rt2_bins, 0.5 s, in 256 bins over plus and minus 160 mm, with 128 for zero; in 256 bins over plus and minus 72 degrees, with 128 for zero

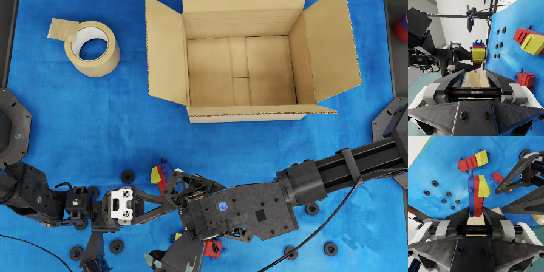R -136 -21 149, 12 -11 -99, 47 88 -4, 29. L -145 51 150, 4 -100 -1, -2 1 -100, 51. Camera -162 14 789, 21 -2 -98, 2 -100 2

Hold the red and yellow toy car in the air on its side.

0 127 127 127 128 128 128 180 128 127 128 128 128 128 30
